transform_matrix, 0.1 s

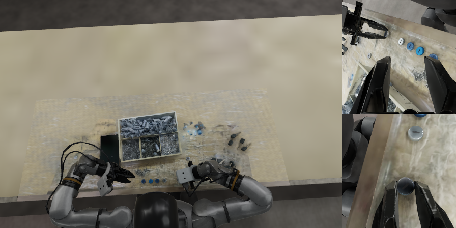R 135 -72 15, -13 62 -77, 98 20 -1, 16. L 144 122 104, -31 -80 -51, -40 60 -69, 31. Camera 76 -38 951, 35 -1 -94, -7 -100 -1
right matrix: -0.151 0.980 -0.131 0.135 0.758 0.200 0.621 -0.072 0.634 -0.005 -0.773 0.015; gripper: 0.016
left matrix: -0.861 -0.404 -0.310 0.144 0.007 0.598 -0.801 0.122 0.509 -0.692 -0.512 0.104; gripper: 0.031

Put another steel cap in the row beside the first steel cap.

right matrix: -0.148 0.980 -0.136 0.134 0.758 0.201 0.621 -0.072 0.635 -0.011 -0.772 0.012; gripper: 0.004
left matrix: -0.861 -0.404 -0.310 0.144 0.008 0.599 -0.801 0.122 0.509 -0.692 -0.512 0.104
